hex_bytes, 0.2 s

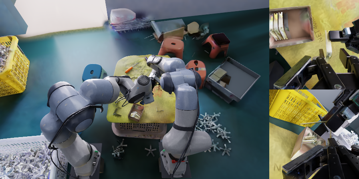R 67 1070 578, -45 15 -88, -71 -66 25, 2. L 85 1041 551, 10 98 17, 44 -20 88, 36. Camera 1188, 0 85 52, 100 0 0

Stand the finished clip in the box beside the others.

800800800800800800FFE8008008007FC7FC7F8BFB
